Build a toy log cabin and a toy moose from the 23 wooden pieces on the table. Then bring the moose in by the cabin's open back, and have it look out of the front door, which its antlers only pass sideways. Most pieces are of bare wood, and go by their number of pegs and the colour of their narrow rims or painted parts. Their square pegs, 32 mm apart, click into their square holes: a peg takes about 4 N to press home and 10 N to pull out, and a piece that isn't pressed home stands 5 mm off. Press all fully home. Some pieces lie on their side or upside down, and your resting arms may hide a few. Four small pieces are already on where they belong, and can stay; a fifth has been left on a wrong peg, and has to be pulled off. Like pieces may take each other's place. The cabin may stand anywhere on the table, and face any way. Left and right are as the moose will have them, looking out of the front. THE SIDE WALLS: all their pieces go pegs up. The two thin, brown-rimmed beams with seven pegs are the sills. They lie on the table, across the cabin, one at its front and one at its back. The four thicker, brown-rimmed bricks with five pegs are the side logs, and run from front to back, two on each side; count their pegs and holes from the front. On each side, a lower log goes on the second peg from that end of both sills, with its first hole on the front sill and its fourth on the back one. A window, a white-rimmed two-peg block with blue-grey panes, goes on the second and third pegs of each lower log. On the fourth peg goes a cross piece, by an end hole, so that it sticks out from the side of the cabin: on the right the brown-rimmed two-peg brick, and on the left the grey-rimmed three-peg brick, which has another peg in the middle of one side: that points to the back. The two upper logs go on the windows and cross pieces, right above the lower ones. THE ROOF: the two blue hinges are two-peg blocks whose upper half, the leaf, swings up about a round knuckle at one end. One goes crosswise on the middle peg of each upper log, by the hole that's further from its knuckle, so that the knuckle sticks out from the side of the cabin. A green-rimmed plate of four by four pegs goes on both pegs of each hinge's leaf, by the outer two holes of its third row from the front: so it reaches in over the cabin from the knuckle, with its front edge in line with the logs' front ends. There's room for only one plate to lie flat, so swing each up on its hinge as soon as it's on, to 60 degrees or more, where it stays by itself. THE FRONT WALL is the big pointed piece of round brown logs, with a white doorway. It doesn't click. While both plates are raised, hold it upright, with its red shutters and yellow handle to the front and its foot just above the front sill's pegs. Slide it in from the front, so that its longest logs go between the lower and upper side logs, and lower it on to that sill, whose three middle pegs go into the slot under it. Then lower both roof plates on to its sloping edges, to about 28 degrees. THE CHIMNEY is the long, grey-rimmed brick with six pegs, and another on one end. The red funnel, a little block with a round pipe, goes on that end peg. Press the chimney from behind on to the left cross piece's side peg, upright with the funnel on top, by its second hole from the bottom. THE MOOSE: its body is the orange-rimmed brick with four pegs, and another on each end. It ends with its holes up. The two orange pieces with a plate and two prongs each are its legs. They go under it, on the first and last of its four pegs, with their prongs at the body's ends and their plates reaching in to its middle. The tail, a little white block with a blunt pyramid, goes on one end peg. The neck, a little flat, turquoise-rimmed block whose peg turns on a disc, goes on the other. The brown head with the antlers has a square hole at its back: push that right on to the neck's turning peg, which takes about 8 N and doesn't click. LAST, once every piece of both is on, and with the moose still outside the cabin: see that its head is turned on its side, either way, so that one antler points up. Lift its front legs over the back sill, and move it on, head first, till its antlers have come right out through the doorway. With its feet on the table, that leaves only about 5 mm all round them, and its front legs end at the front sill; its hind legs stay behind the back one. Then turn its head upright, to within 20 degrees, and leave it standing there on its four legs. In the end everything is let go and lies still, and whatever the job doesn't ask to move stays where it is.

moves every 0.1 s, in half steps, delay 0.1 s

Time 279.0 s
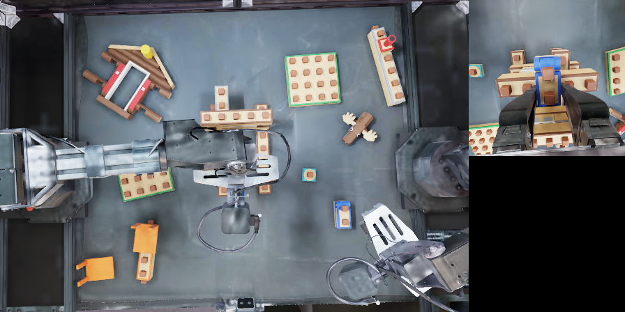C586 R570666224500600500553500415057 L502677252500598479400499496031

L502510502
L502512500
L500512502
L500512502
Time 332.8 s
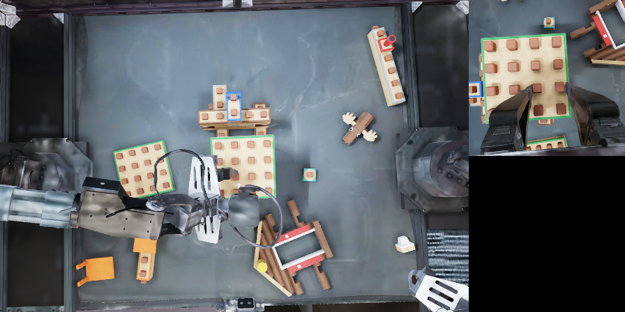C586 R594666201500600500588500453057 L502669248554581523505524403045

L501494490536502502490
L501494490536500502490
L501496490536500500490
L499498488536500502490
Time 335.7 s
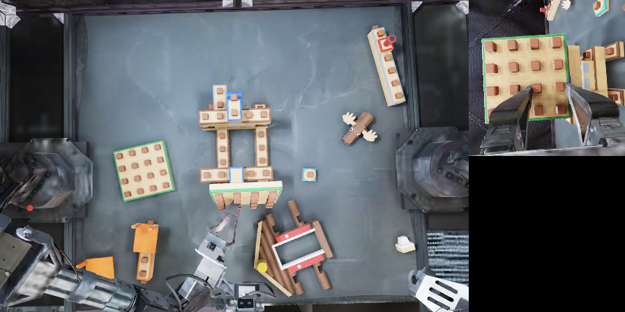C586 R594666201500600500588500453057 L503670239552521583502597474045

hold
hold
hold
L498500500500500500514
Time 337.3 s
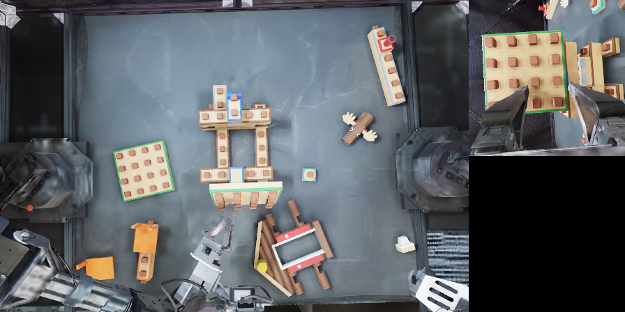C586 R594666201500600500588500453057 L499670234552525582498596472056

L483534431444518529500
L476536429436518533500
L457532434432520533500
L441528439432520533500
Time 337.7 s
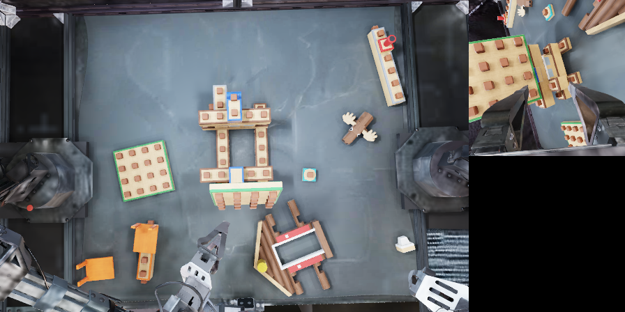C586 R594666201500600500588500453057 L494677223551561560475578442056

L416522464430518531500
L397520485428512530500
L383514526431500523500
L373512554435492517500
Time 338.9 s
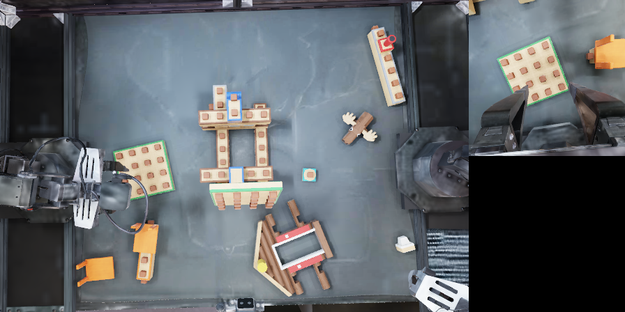C586 R594666201500600500588500453057 L439688252542591503501503400056

L477556563494456502500
L489548550498470504500
L501544526498484504500
L507542512498494504500
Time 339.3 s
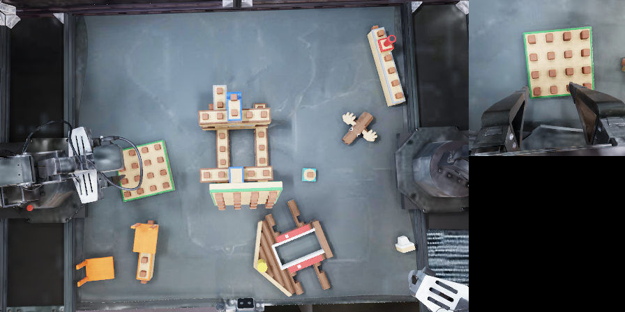C586 R594666201500600500588500453057 L436695261542590510523501403056

L506532504498498506500
L502520502498498506500
L500514502498498506500
L498514502498498506500
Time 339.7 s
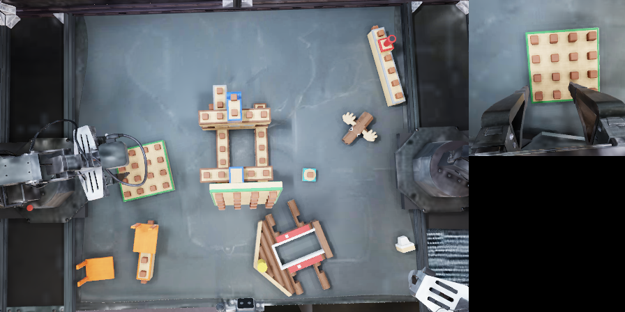C586 R594666201500600500588500453057 L437697261542590510523500403056

L498512500
L498512502
L498508500
L500504500
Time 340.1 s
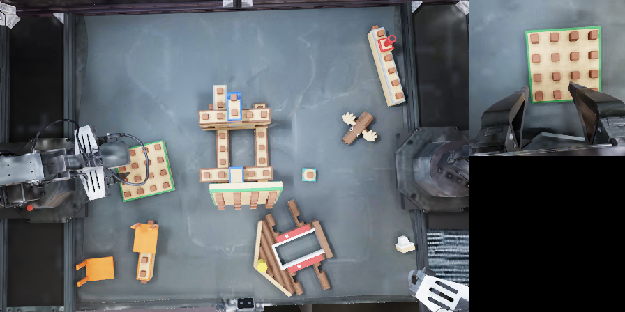C586 R594666201500600500588500453057 L437699262541591510524500403056

hold
hold
hold
hold
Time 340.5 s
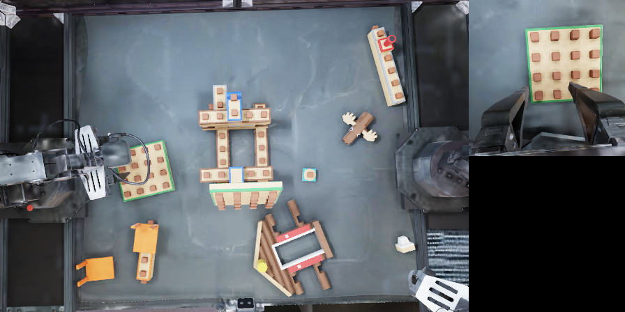C586 R594666201500600500588500453057 L437699261540591510524500403056

L504506502
L510510504
L510514504
L510514504
L508516504
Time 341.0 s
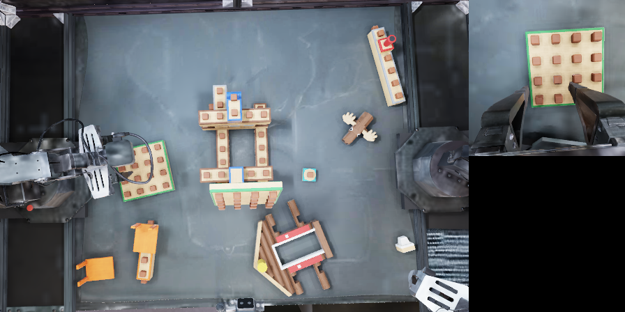C586 R594666201500600500588500453057 L438701262540591510524500403056

L504512502
L504508500
L502508498
L500506498
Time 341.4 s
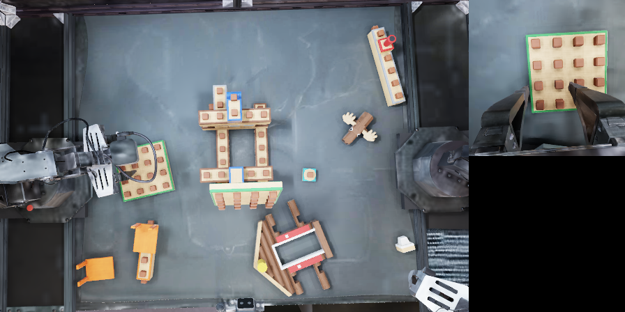C586 R594666201500600500588500453057 L440702263540591510524500403056

hold
hold
hold
L498508496
L498514496
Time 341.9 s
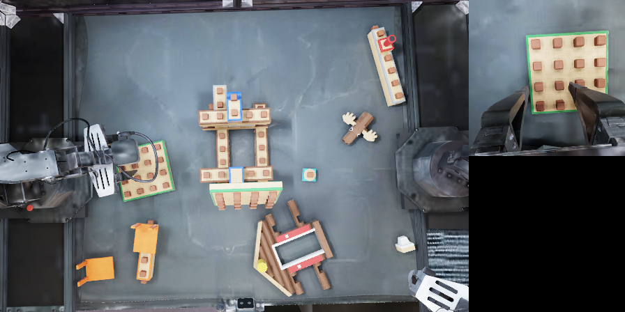C586 R594666201500600500588500453057 L440703263540591510524500403056

L496516494500502502500
L496516494
L498512496
L500510498
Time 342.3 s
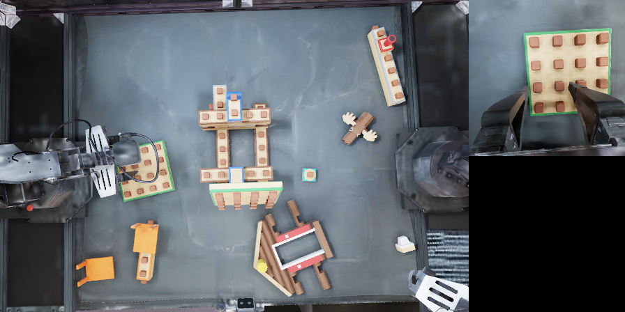C586 R594666201500600500588500453057 L440705262540591510524500403056

L500506500
hold
hold
hold
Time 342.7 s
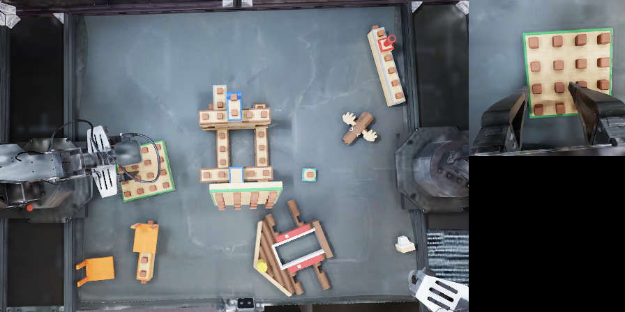C586 R594666201500600500588500453057 L440706262540591510524500403056

hold
L498500498500500500460
L498500498500500500460
L498500498500500498460
L498500500500500498460
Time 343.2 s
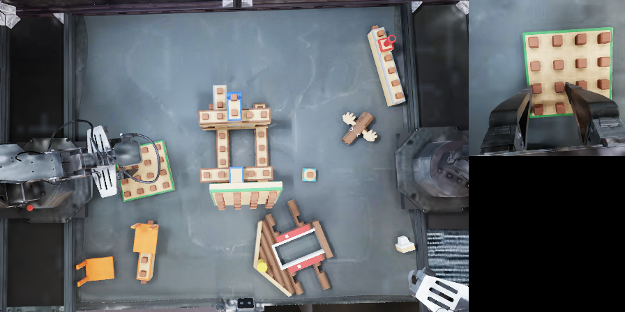C586 R594666201500600500588500453057 L440706262540591510523500403045

L498500500500500500460
hold
hold
L500478500
L500456500
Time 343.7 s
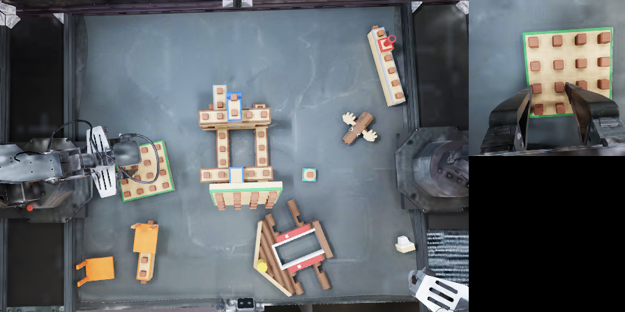C586 R594666201500600500588500453057 L439706262539592510523500403045

L518412505
L534382510
L561366517500504496490
L581364524500506496490
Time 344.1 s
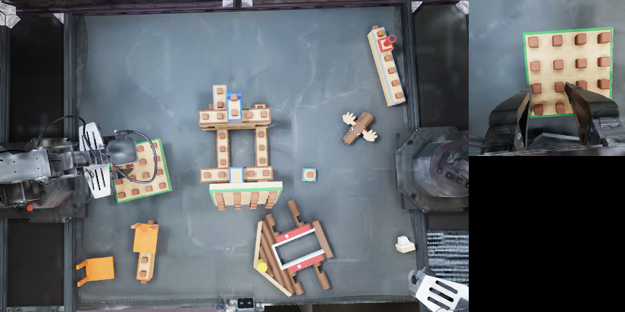C586 R594666201500600500588500453057 L442690263538592509522500402045

L602374533500506496490
L612384540500506496490
L622398544502508496490
L628404550500508496490
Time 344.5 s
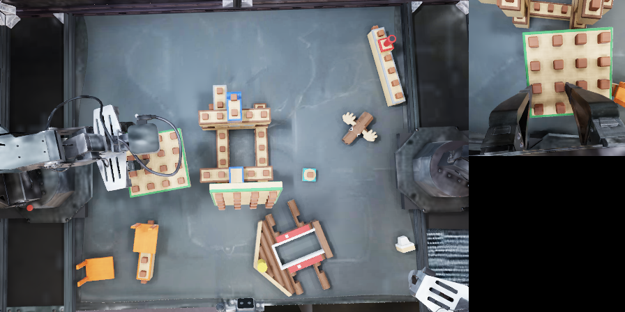C586 R594666201500600500588500453057 L459672268538592507517500402045

L633414555500510494490
L635422561500510494490
L637432567502512494490
L635440569500512492490
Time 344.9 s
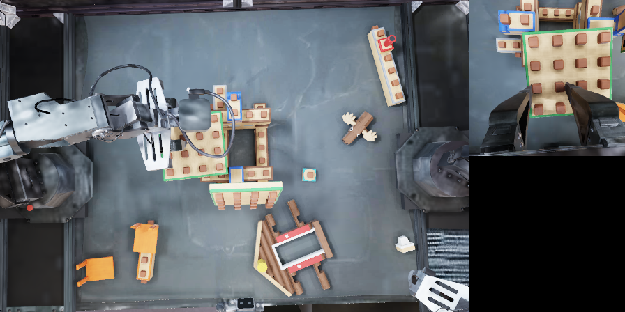C586 R594666201500600500588500453057 L482662277537593503510500400045

L619460566502510492490
L601476559502508492490
L566496541502504492490
L537510526503502490490
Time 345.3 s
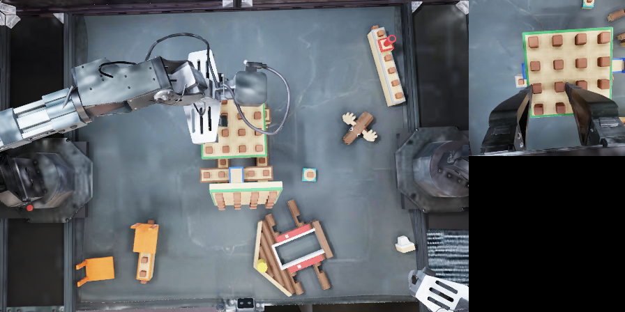C586 R594666201500600500588500453057 L499662286537593501504499400045

L519508515503500490490
L511508511502500492490
L506500508500500494490
L504488506500498494490
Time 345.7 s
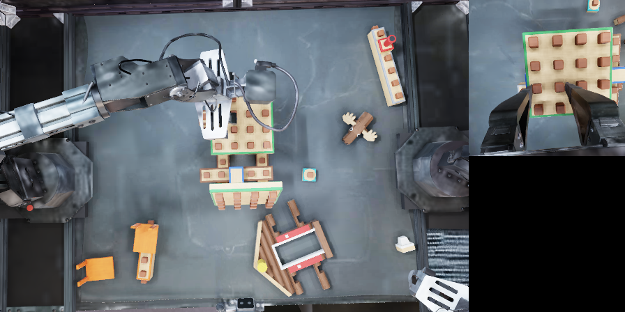C586 R594666201500600500588500453057 L501667287538592501503500400045

L502482506502498494490
L502482506502498494490
L500482506
L500482504
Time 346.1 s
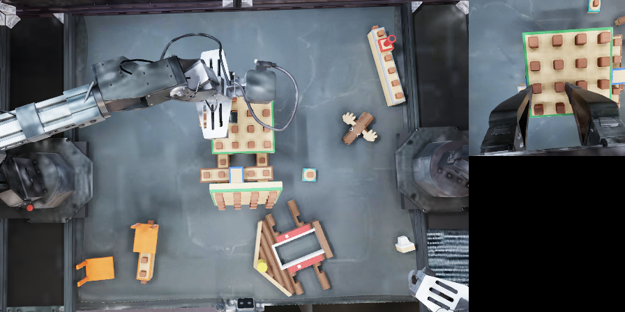C586 R594666201500600500588500453057 L501667287539592501503500400045

L500484504
L500482504
L500484504
L502486502
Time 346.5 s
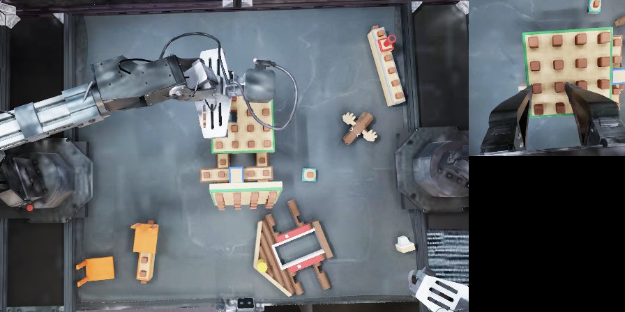C586 R594666201500600500588500453057 L501666288540592502504500400045

L502490500
L502494498
hold
hold
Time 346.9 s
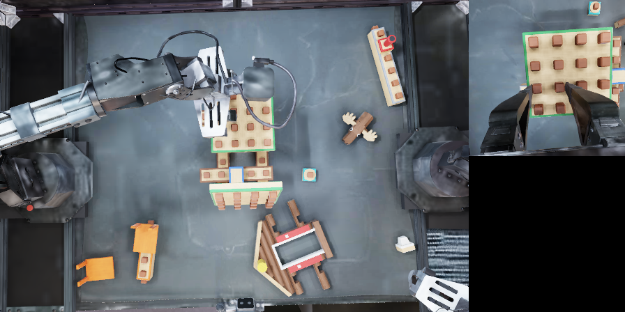C586 R594666201500600500588500453057 L501665288540591502504500400045

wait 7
L500502502
L498504506
L498506506
L496508506
L494512506
L494510506
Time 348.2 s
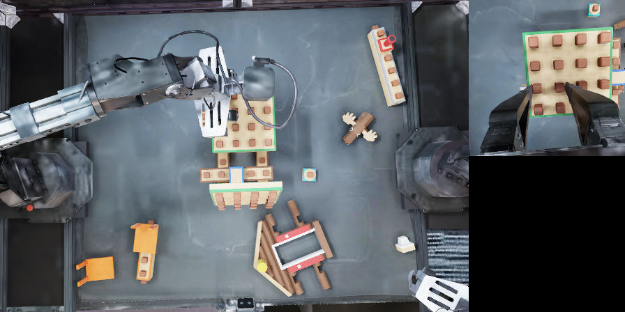C586 R594666201500600500588500453057 L501665288541591502504500400045

L494508506
L494510506
L494508506
L494510506
L494506504
L498504502
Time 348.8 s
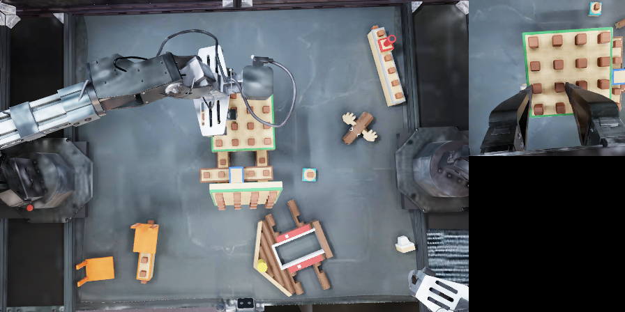C586 R594666201500600500588500453057 L501666289541591502504500400045

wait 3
L498504500
L498508500
L498508500
L500506500
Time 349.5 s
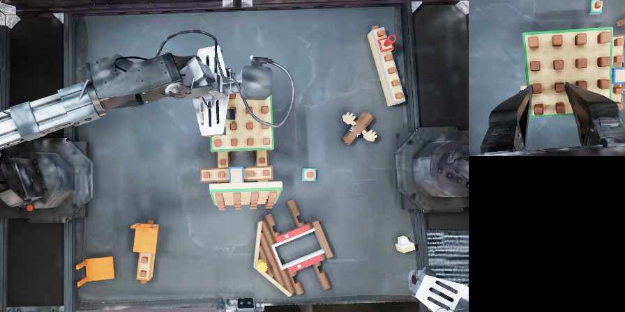C586 R594666201500600500588500453057 L500667289541591502504500400045

L502510502
L502514502
L500514500
L500512500
